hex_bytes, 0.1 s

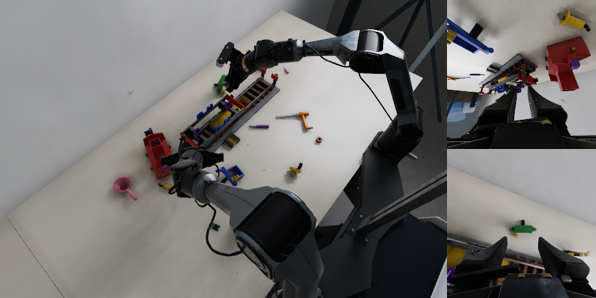R 23 696 726, -43 80 42, 45 -21 87, 61. L -83 679 401, -3 71 70, -100 1 -5, 22. Camera 797, 0 85 52, 100 0 0

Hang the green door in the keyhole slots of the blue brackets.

8138028607EF7F47FE621800800800800800800C6C
